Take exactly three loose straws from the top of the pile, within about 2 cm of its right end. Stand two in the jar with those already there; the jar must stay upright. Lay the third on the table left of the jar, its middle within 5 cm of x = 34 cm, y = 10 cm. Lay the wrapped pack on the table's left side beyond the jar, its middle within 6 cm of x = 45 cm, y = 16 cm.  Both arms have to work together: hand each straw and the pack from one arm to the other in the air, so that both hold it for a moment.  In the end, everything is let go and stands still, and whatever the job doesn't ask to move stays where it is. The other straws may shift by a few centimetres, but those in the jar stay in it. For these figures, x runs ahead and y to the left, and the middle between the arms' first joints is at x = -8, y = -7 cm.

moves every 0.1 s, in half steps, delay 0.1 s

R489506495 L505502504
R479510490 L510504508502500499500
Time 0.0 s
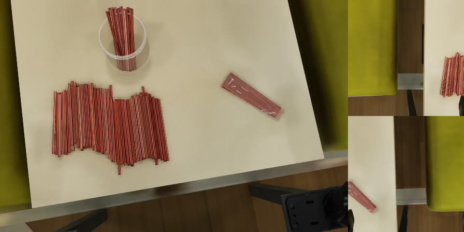C581 R581611305492590543599503513099 L403609273492590543598499521098

R449524479496500498500 L521508520504500495500
R425530468498500497500 L532510529507500493500
R399538457498504497500 L546512546513498491500
R391546453498510497500 L556514558517498489500
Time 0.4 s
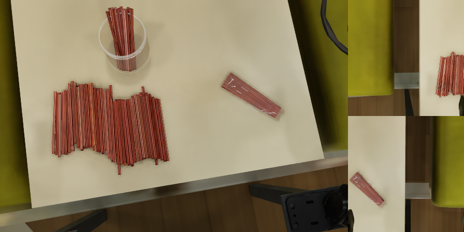C581 R568618299491593536598502520099 L408612275495590543598496519098

R388550455498514497500 L567514571520496487500
R390554458498518497500 L571510577523494484500
R391554463499522498500 L573510583525492483500
R389556464499522498500 L573512586525492483500
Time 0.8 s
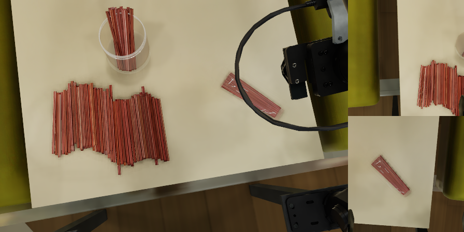C581 R550626290492595531597500523099 L419616283502588547598489516098

R384560465497522499500 L572514589524492482500
R382562464496522498500 L572514592524492482500
R379560464497520499500 L573514593525492480500
R378560462497518499500 L574512592527492482500
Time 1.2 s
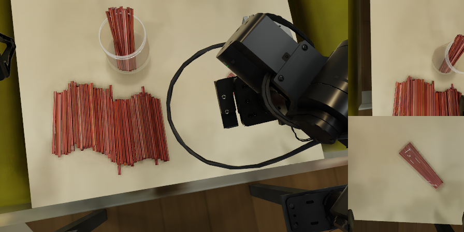C581 R528639280497597525598498521099 L433622295511584554597478514098

R373556462498516501500 L570510590527492482500
R369548463499516503500 L567506588525492483500
R377542467501514504500 L554502577523492484500
R389538468501512504500 L548498567520494487500
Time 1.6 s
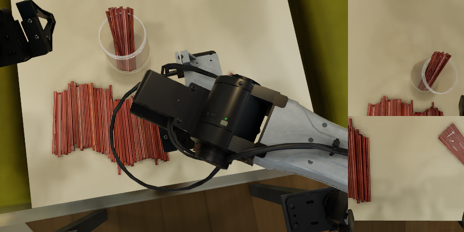C581 R510648272500598521598496520099 L443626305516579559595471512098

R421526479501512504500 L532494551518494490500
R442516486501510504500 L524492542514494493500
R469504494501508502500 L512492528512494497500
R484498498 L506494520509496496500
